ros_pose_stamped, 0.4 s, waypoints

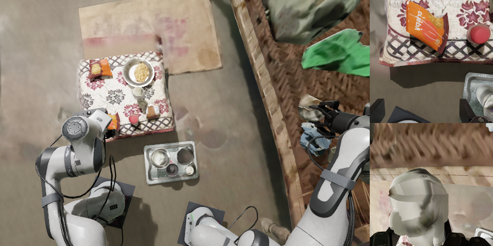R 603 -424 660, 36 25 -90, -79 -43 -44, 54. L 287 345 401, -1 0 -100, 48 -88 0, 88. Camera 289 115 1386, 17 -10 -98, 28 -95 15
right_pose: {position: {x: 0.6025, y: -0.4243, z: 0.6595}, orientation: {x: -0.841, y: 0.492, z: -0.094, w: 0.205}}
right_gripper: {position: 0.0535}
left_pose: {position: {x: 0.2872, y: 0.3446, z: 0.4013}, orientation: {x: -0.968, y: -0.249, z: 0.002, w: 0.001}}
left_gripper: {position: 0.0884}

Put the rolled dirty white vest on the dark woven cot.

right_pose: {position: {x: 0.6999, y: -0.4926, z: 0.6465}, orientation: {x: -0.719, y: 0.663, z: -0.133, w: 0.162}}
right_gripper: {position: 0.0145}
left_pose: {position: {x: 0.2872, y: 0.3446, z: 0.4014}, orientation: {x: -0.968, y: -0.249, z: 0.003, w: 0.001}}
